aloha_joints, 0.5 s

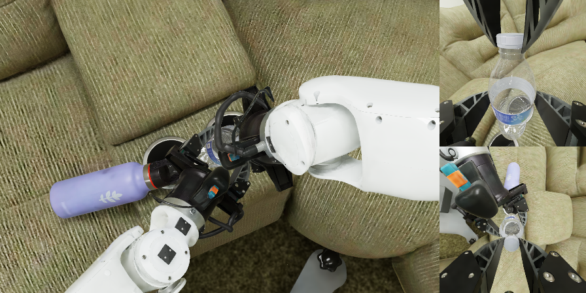R joints -6 -46 -26 -93 23 26 27, 471 -131 242, 32 24 -92, 92 15 35, 26. L joints 59 -79 -16 -53 -16 -8 9, 501 -110 157, 68 -63 -37, -73 -56 -39, 64. Camera 203 -24 1039, 32 -8 -94, -23 -97 0
[1.035, -1.378, -0.288, -0.925, -0.282, -0.133, 0.158, 0.79, -0.110, -0.798, -0.460, -1.629, 0.400, 0.458, 0.473, 0.32]

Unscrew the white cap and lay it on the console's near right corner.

[1.034, -1.380, -0.288, -0.925, -0.282, -0.137, 0.158, 0.29, 0.013, -0.782, -0.568, -1.693, 0.204, 0.315, 0.551, 0.00]
